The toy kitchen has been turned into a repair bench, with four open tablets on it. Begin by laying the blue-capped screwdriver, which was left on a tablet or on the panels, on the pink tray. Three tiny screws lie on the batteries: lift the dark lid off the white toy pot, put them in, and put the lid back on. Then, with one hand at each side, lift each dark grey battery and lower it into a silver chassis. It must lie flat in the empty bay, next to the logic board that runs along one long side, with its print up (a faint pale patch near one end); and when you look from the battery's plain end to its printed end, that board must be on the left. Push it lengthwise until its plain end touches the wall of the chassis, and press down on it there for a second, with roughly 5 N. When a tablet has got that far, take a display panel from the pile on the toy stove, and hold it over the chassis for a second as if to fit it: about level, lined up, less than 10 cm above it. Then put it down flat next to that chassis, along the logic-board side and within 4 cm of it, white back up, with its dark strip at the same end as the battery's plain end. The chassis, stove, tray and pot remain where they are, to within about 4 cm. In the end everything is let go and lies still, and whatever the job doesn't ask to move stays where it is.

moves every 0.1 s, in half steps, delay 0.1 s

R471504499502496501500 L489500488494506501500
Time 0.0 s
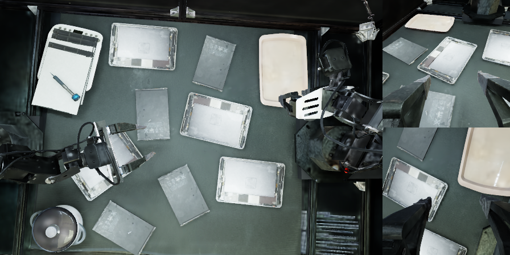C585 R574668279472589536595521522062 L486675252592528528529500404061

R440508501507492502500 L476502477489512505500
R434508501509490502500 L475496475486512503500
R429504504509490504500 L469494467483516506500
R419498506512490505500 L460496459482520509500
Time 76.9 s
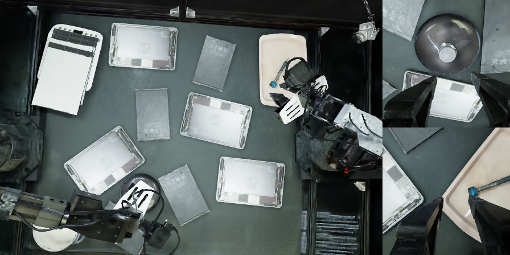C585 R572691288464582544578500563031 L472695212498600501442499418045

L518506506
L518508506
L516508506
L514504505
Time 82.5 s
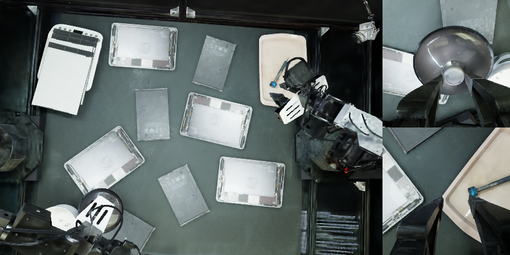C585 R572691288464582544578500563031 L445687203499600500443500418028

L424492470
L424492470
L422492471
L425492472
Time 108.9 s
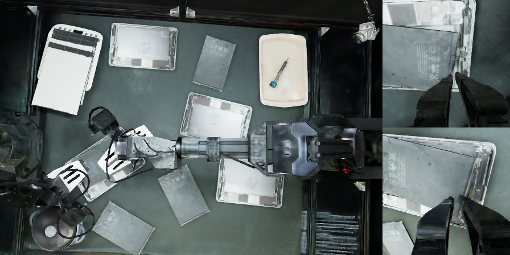C585 R462705243467594495572529563002 L428707229502600502418503443000

R505504550502508500500 L499500488491496504500
R505508550504508499500 L505506486493500498500
R505514550504508499500 L507510486495500495500
R507518550503508497500 L503512489
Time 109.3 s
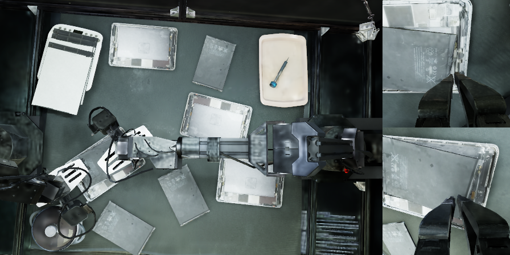C585 R461705244466594495572530563002 L430708228504600499419503442000

R507520550501508498500 L498514490496500499500
R509520549501508498500 L496510493
R511520549503508495500 L492506494
R511516551503508495500 L491504496
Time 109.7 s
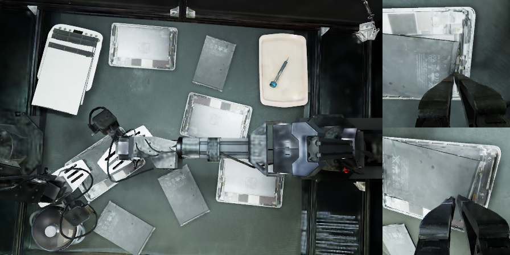C585 R461706243464593495572531562002 L430709227505600498419503442000

R511516551503508495500 L491504496
R511516549503508495500 L491504496
R511514549502508493500 L491504496
R510512545503506495500 L495502497
R507512533501506496500 L497502497
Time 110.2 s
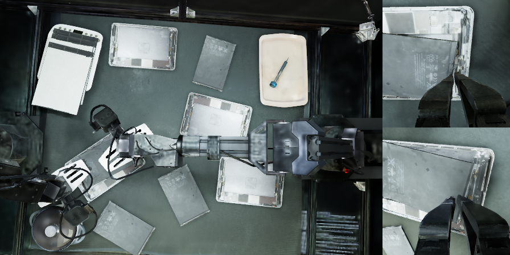C585 R462707248466594497574529561002 L430710227504600498419502442000

R503508518
R500508502
hold
R498498499
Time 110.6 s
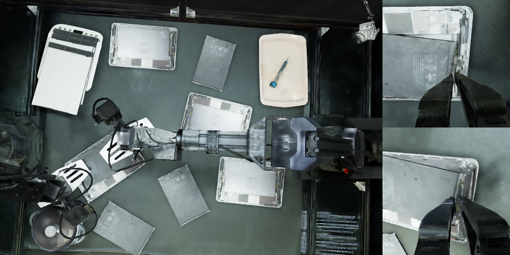C585 R463709250468595497575527560002 L430710227504600497419502441000

R496494499
R496494499
R496494499
R498496499
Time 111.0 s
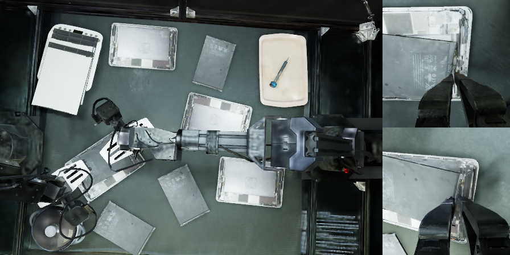C585 R462708250467594497575528560002 L429710227504600497419502442000

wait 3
L497502503502502501500
L493508506503504503500
L489512505503506505500
L489510505503504505500
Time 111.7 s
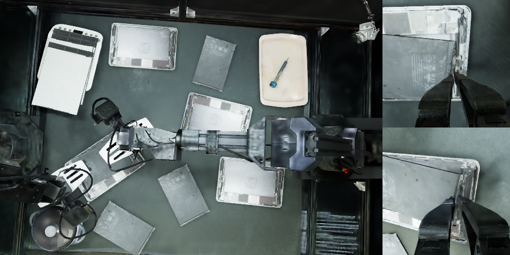C585 R462708250467594497575528560002 L429710227503600498418501443000

L489512505503502505500
L487516507504500509500
L487514507502500508500
L487514507502500508500
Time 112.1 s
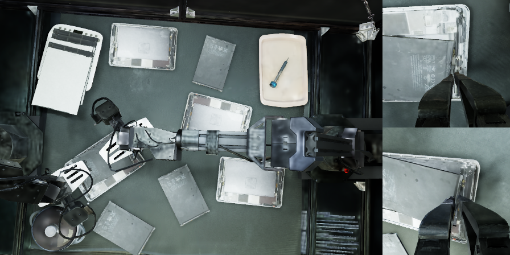C585 R462708250467594497575528560002 L429710227503600499417501445000

L487514505502500508500
L487514505502498508500
L487514505504498507500
L487514505504498507500
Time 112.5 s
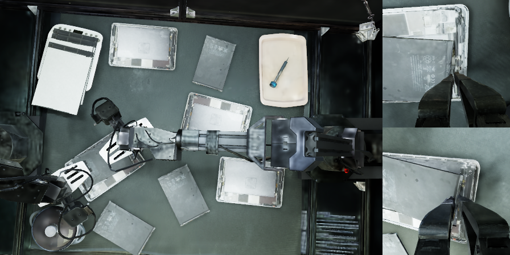C585 R462708250467594497575528560002 L429710227502600499416501445000

L487514507502498508500
L489514507501498506500
L489514505501498506500
L487514505504498507500
L487514505503498505500
L487514507501498506500
L487514507501498506500
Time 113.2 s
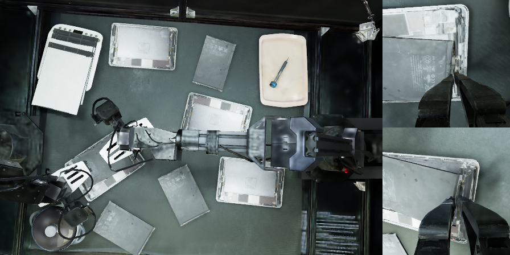C585 R462708250467594497575528560002 L429710227502600499416501445000

L487514507501498506500
L491512506501498506514
L496510507501496504509
L499508511501498504514
L501508512503498503508
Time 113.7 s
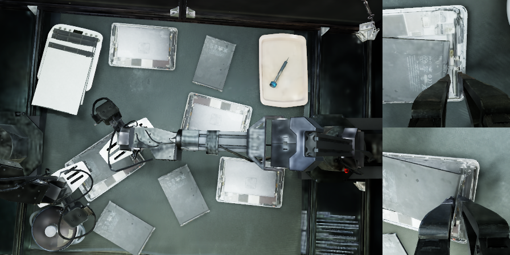C585 R462708250467594497575528560002 L429710226502600498416500445010

L505506513502496501513
L504506515502496501510
L503506514500496502512
L502506514500496502508
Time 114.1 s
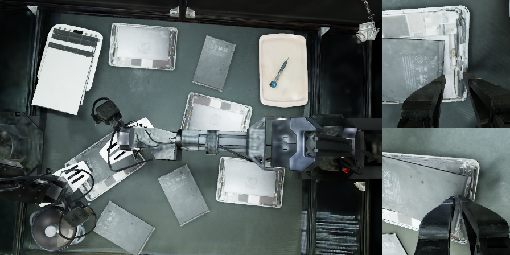C585 R462708250467594497575528560002 L430710227502600498416501446025

L499506513502496501505
L499506511
L498506509
L498506509
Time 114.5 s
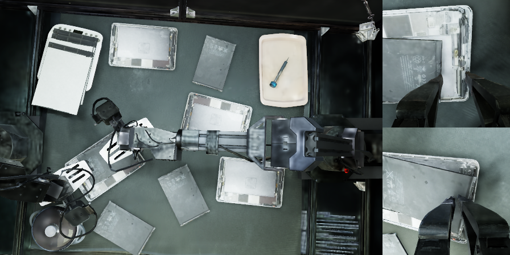C585 R462708250467594497575528560002 L430710227503600498416501445029

R501504498500502500500 L496506509
R507512494500504498500 L496506509
R511518495501504496500 L494508510501498504489
R515524494500504494500 L492510510501496506489
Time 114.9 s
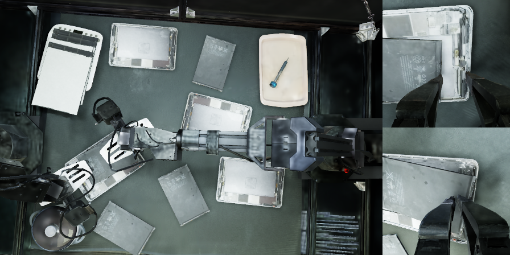C585 R463708250467594498576528558002 L431710228503600498416502446023

R518530497500502492505 L490500509501496506493
R520534499501500489505 L489486507502496508500
R520532497501498489500 L488474503503496503500
R516528498500498492500 L493468498503498497500
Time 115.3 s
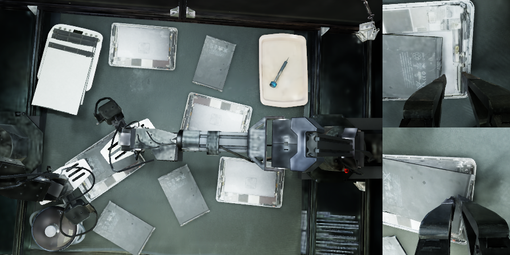C585 R463709250467595498577528557002 L428709229499600500417499445019

R518530497500500492500 L504466493504500493500
R516528498500500492500 L506474492502500493500
R514528498500500492500 L508478492504498491500
R516528498500500492500 L508478490503498489500
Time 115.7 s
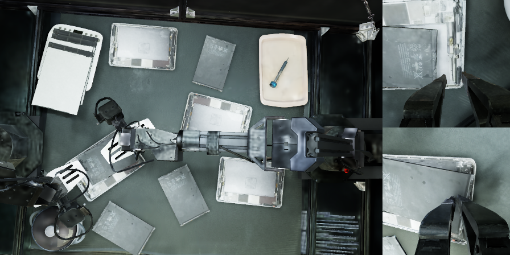C585 R463709250467595498577528557002 L427706228502600503417503444019

R516528498500500492500 L505480488505500488500
R514528498500500492500 L505482488504500491500
R514528498500500494500 L504484491504500491500
R514526498500500494500 L504482491505500488500
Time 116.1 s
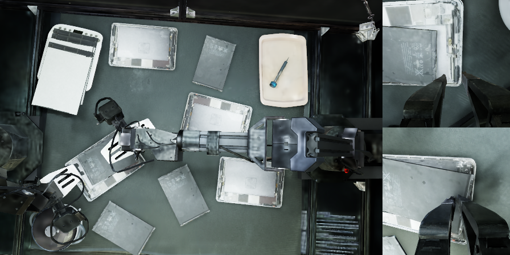C585 R463709250468595498577527557002 L427703227507600506417509445019

R514528498500500494500 L504486493504500491500
R514528498500500492500 L505490495
R514528498500500492500 L504494499
R514528498500500492500 L506494499
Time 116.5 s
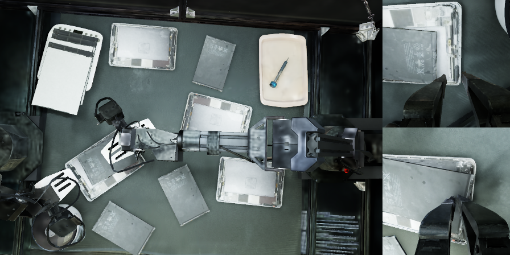C585 R463709250467595498577528557002 L427702226510599508417513446019

R514528498500500492500 L506494499
R514528498500500492500 L505494497
R514528498500500492500 L505496497
R516530498500500492500 L505496497
R514528498500500492500 L504496499
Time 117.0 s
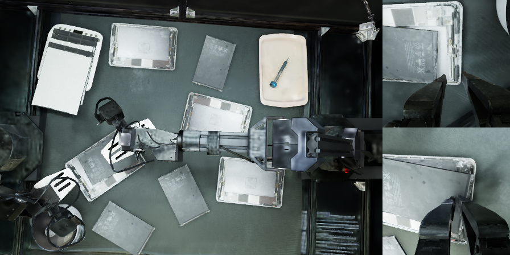C585 R464709250468595498577527557002 L428702226511599508418513445019

R514528497500500494500
R514528498500500494500
R514528497500498494500
R514528497500498492500
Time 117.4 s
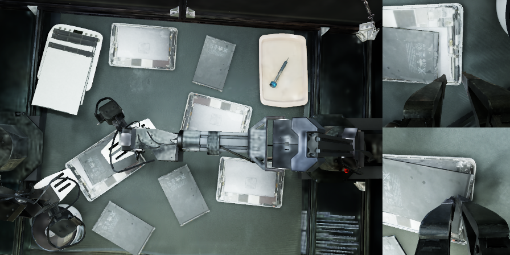C585 R464709250467595498577527557002 L428701226511599508418514445019

R514528497500500492500
R514528497500500492500
R514528497500500492500
R506510499499500496500
R500492500500500500500
R502476500 L506504515500500500495
R500458502 L512508530501500498495
R521450517 L513512544501498498493
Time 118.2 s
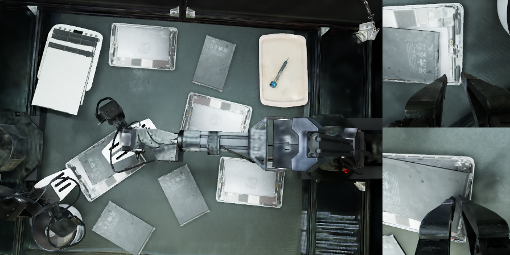C585 R466709250471596498578525557002 L429701227512599508418514445015

R535444532 L509516549502498500495
R529452532500500506500 L503514536
R528466538500502506500 L502514539
R529478534 L502516541504500501500
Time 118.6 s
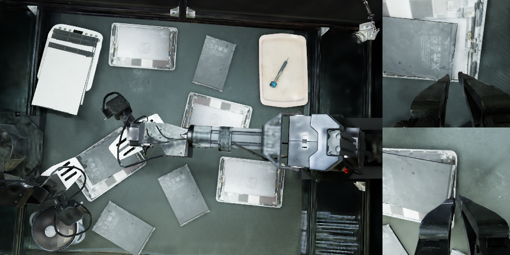C585 R473704254470595498578525558002 L433703234514599508418516445010

R521478524 L499514535
R508480514 L497520530
R496480509 L497524528
R495484505 L496522526
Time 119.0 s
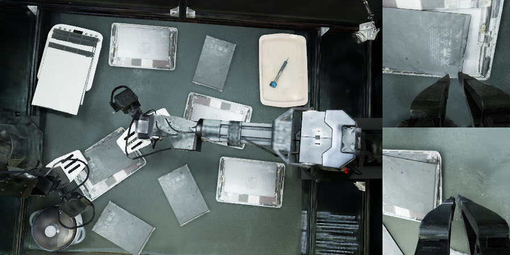C585 R475703256470595498578526557002 L434704238515599509418517445010

R493482506 L492524518
R493482506 L491526513
R493482506 L488526511
R495486505 L488520509
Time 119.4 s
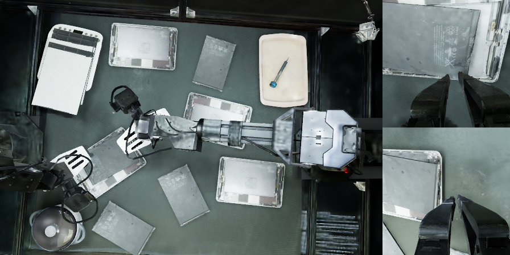C585 R475702256469595498577527558002 L435707240515598509418517445010

R497492503 L488518509
R499496502 L488520509
L488524509503498505500
L487520507503498505500
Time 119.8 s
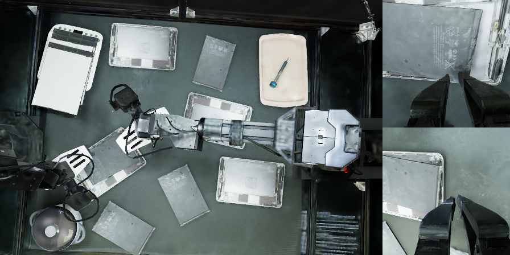C585 R475702256468595498577527557002 L435709240515598509418517446010

L487514507
L487510505
L487510505
L487510505
L487510505
L487510505
L487510505
L487510505
L487510505
L487510505
L487510505
L487510505
L487510505
L487510505
L492506500500500502500
L495504495500500500500
L492504492
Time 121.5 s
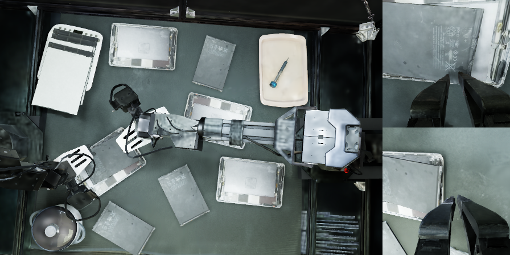C585 R475701257468595498577527557002 L436709240515598510418518445010

L485504489
L483506490
L481506490
L483504492
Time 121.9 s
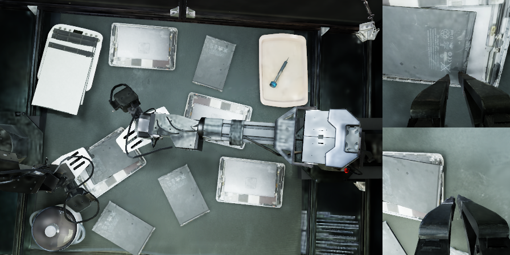C585 R475701257468595498577527557002 L434710238515598510418518445010

L485504491
L487502491
L487504491
L488504495
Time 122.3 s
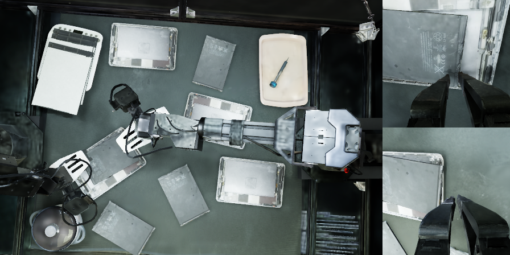C585 R475701257468595498577527557002 L433710236515598510418518445010

L491502498
L492502502
L492502502
L492502502
L492502502
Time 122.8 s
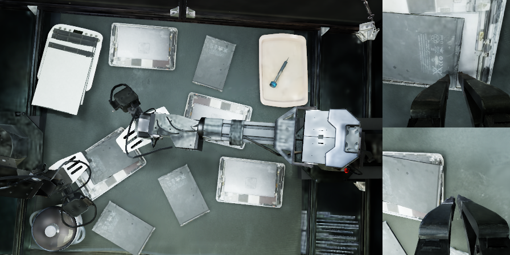C585 R475701257468595498577527557002 L433710236515598510418518445010

L494502501
hold
hold
hold
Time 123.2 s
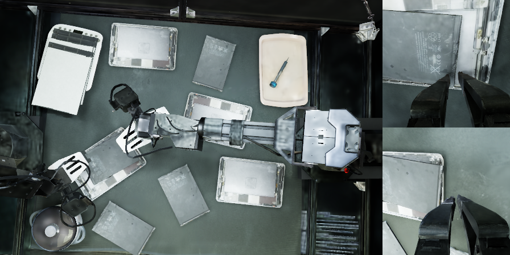C585 R475701257468595498577527557002 L432711236514598510418518445010

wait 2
R488510487495500497509 L500486494
R479518474490500494509 L499474488496500501500
R485526475492498494506 L503476489
R487534474492498492510 L511488479491500504500
R486536471494498491509 L513496470489500505500
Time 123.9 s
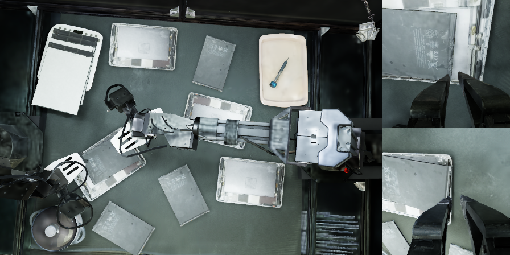C585 R471701255469595494578529555014 L431708235513599508417515446010

R486536469494496491505 L512500468489498507500
R491530471494496493500 L512500476491498504500
R493530479497498495500 L513500480493500504491
R492528486 L514500482493500504491
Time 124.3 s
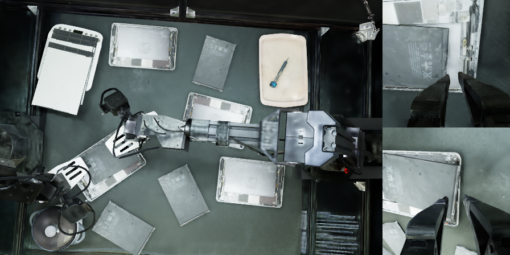C585 R468703252470595492578529555019 L431708230509600503417509445002

R492528486 L514500482493498504500
R493528487 L512500482493498504500
R492528486 L512500482492498502500
R494528485499498494500 L512498484492498502500
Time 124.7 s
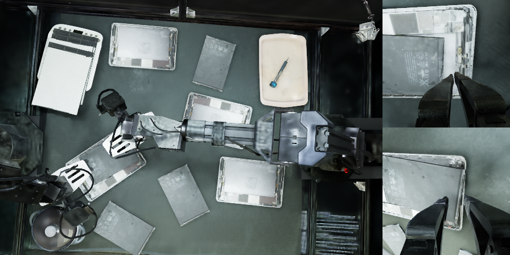C585 R466704252470595491578529555019 L431709227506600499417504445000

R499524488499498494500 L514498490
R503522487 L513498495
R503520487 L512498499
R503522487 L512496499
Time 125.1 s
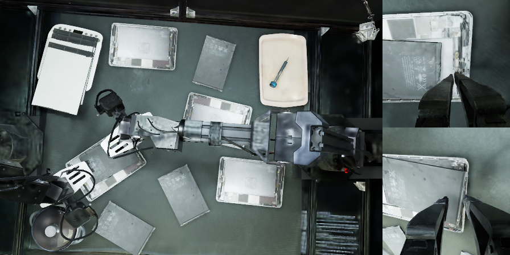C585 R465705252471595491578529555019 L431709226505600498417503444000

R505522488 L512496499
R503516489 L512496499
R502510493 L508498498
R501506498 L506500499
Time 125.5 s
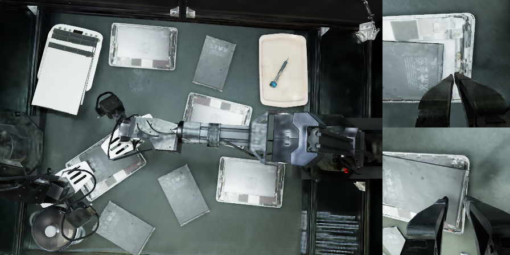C585 R466707250472596491578528556019 L433709226505600497417503444000

hold
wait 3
R500504502
R503508503
R505510503
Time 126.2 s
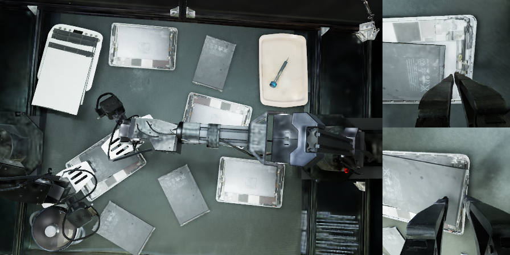C585 R465707250472595491578529556019 L433709226505600497417503444000

R509518502499500496500
R513522503499500494500
R511522503499500494500
R509514502
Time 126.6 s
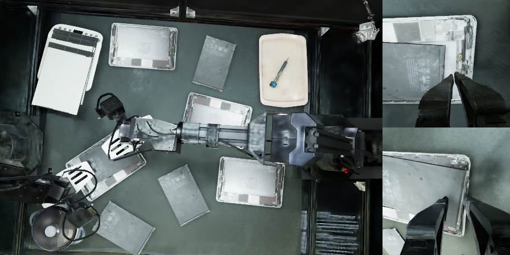C585 R466709250472596490578528555019 L433709226505600497417503444000

R509514502
R509514504
R509514502
R509514502
R509514502
R507512502
R507512502
R507512502
R507512502
R506512500
R506512500
R506512500
R506512500
R506512500
R506512500
R506512500
R502498501502500500500
R500484502500500502500
R500486502
R500490502
R502492501
R504498501502500500500
R504502501
R505504503501500498500
R507510502
R506512500
R506512500
R507512502
R507512502
R507512502
R507512502
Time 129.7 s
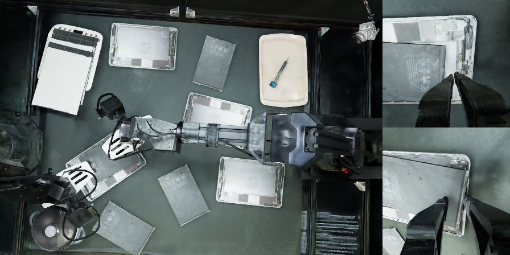C585 R466709250473596490578528556019 L433709226505600497417503444000

R506510500
R506508500
R506508500
R506508500
R506508500
R506504500
R506504500
R506504500
R506506500
R506506500
R506506500
R499506496
R492504494500500500500
R492504494
R491504496
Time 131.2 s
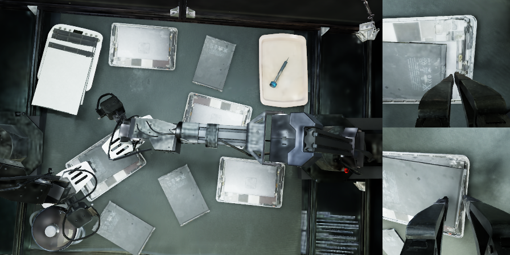C585 R466709250473596490578528556019 L433709226505600497417503444000

R488504495
R486506495
R486504495
R486504495
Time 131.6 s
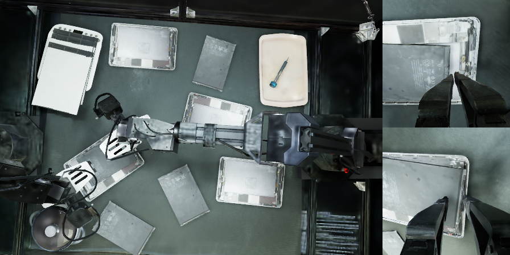C585 R464709250473596490578528556019 L433709226505600497417503444000

R486504493
R490506494
R494506493
R496506493
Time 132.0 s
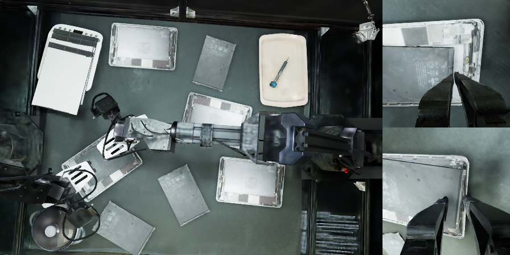C585 R462709251473596490578528556019 L433709226505600497417503444000

R498506492
R498506492
R498506492
R498506492
R498506492
R498506492
R498506492
R498506492
R498506492
R498506492
R499498496 L496500499
R500492500 L491500496
R500472498500496500500 L484502496500498502500
R499454496502492501500 L481502497
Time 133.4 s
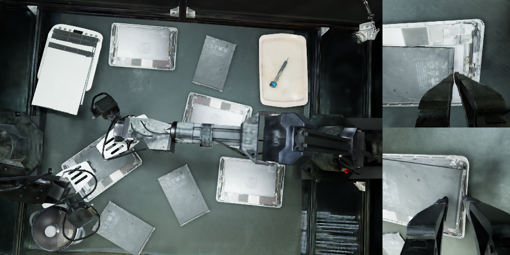C585 R463709250474596490578527556019 L433709226505600497417503444000

R499454488506478507500 L479502497500496502500
R490454484510466514500 L479502497
R490454478510460516500 L483502498
R491452471511458518500 L488502501
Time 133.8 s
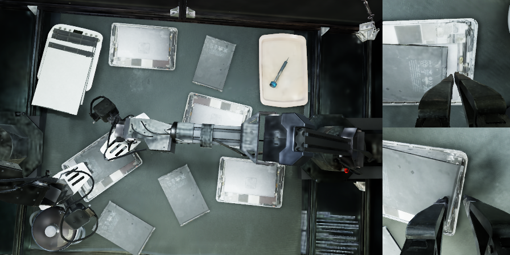C585 R465710250476597490567524570019 L431709225505600497418502442000

R491450471511458518500 L490502502
R489450472509458518500 L492502502
R488450470509458518495 L492502502
R490452470509458518495 L492502502
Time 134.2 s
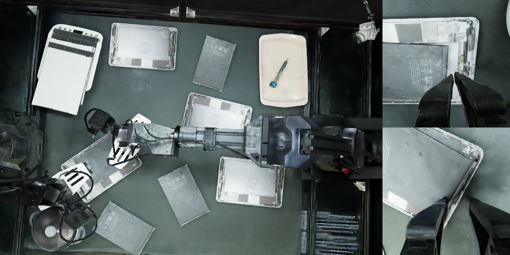C585 R466710247474596489542521588016 L430709225505600497418502442000

R490452470509458518495 L494500501
R490452468509458518500 L496500499
R490454468509460518500
R490452468508460516500
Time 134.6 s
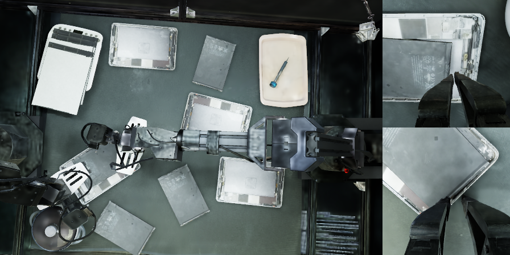C585 R467710244472595488519518597013 L430709225505600497418502442000

R492456467510458516500
R492456467508458516500
R492456467508458516495
R492458469508458516495
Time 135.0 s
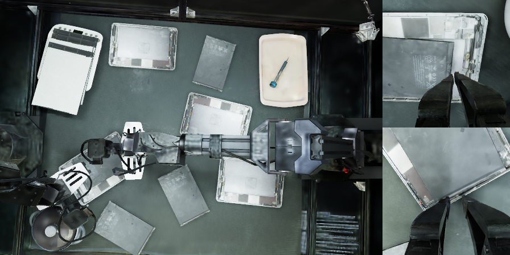C585 R468710241471595486492512599011 L429709225505600497418502442000

R492458467508458516500
R492458467508460516500
R493458467508460516500
R493458467508458516500
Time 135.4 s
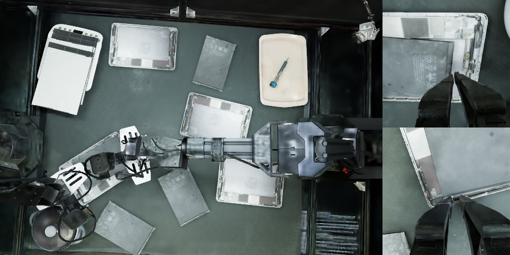C585 R468710238470594485465504594007 L429709225505600497418502442000

R494458469508460514500
R494460469506464515500
R493462473503476512500
R491466480501488510493
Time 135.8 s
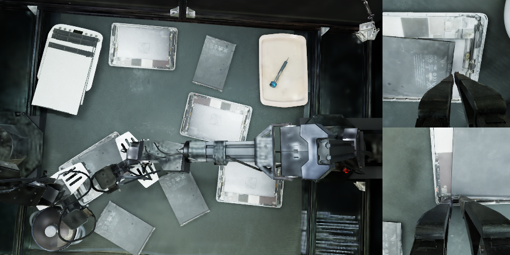C585 R469710235470594482445498583004 L429709225505600497418502442000

R491472482498494509493
R490476486498494509500
R490482486498496509500
R493482487500498506500
